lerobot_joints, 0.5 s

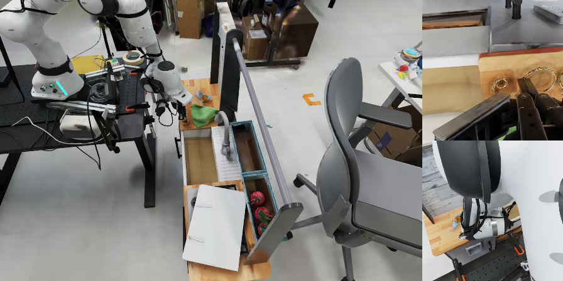R joints -10 57 2 -121 5 188 -12, 526 -75 180, 16 -1 -99, 2 100 0, 3. Camera 585 -971 1160, 5 61 -79, 100 -8 0
{"j1.pos": -9.6, "j2.pos": 57.2, "j3.pos": 1.7, "j4.pos": -121.0, "j5.pos": 4.7, "j6.pos": 187.7, "j7.pos": -12.4, "grip.pos": 3}

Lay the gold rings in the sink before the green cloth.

{"j1.pos": -9.0, "j2.pos": 57.4, "j3.pos": 1.3, "j4.pos": -120.8, "j5.pos": 5.8, "j6.pos": 187.4, "j7.pos": -13.2, "grip.pos": 0}
